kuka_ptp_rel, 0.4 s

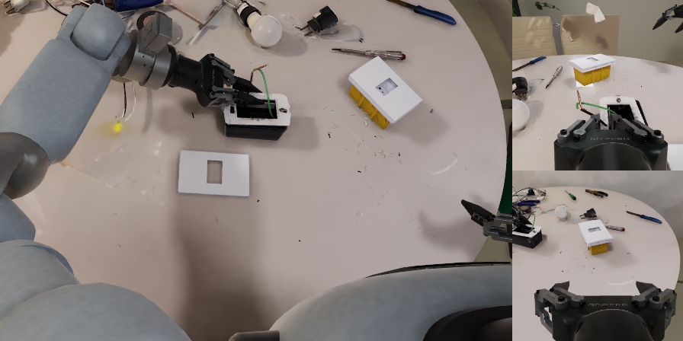R joints -121 72 70 135 20 -33 -38, 298 -329 135, 77 24 -59, 29 -96 -3, 102. L joints 26 -60 20 -54 -27 -8 71, 523 -1 51, -5 -92 -39, -100 6 0, 17. Camera -5 200 850, 42 -20 -88, -10 -98 18

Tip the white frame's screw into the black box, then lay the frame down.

L: PTP_REL {A1 3.60, A2 5.26, A3 -2.83, A4 -11.69, A5 -3.70, A6 9.33, A7 -5.75}
L: GRIP(0.0)
